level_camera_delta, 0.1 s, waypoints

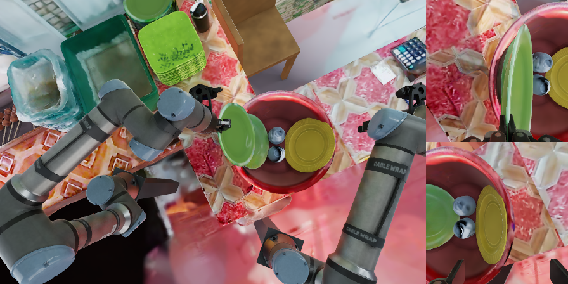R 427 848 163, -32 95 3, 95 32 -2, 88. L -62 841 173, 26 97 -1, 97 -26 2, 5. Camera 1382, -10 98 16, 100 10 0

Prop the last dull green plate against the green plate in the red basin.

R500500500499500500499 L514510493500501500496
